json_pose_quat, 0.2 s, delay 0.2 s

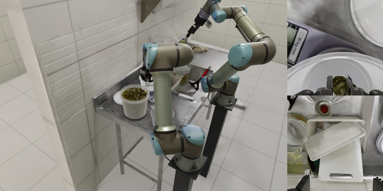R 371 -396 418, 47 -2 -88, 1 100 -2, 88. L 538 -89 83, 0 0 -100, 99 10 0, 19. Camera -193 1052 951, 45 -67 -58, -83 -56 0
{"right": {"position": [0.371, -0.396, 0.418], "rotation": [0.244, 0.003, 0.970, -0.009], "gripper": 0.088}, "left": {"position": [0.538, -0.089, 0.083], "rotation": [0.002, 0.670, 0.743, 0.000], "gripper": 0.019}}

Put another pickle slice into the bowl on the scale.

{"left": {"position": [0.538, -0.089, 0.076], "rotation": [0.001, 0.669, 0.743, 0.000], "gripper": 0.026}}
